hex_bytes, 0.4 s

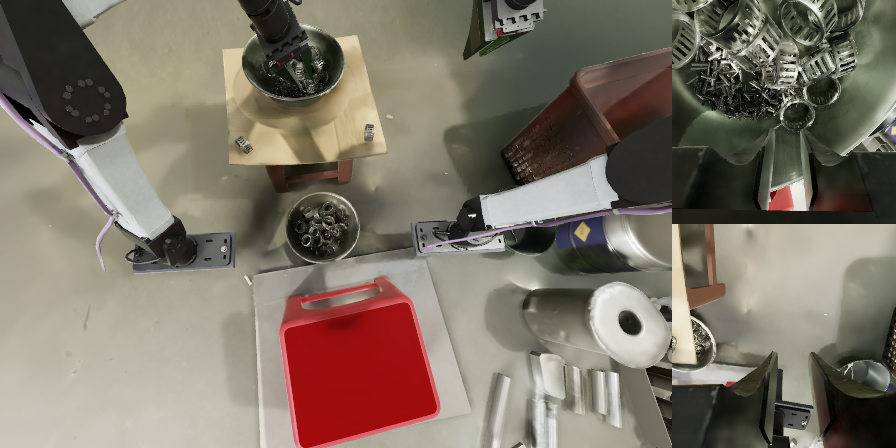R 267 332 416, -12 90 43, 96 0 28, 28. L -51 413 418, 29 94 19, 88 -34 33, 23. Camera 740, 4 97 25, 100 -4 0

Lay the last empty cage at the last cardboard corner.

800800800800800800AEB7F97BB8B38597AA7FEBAF
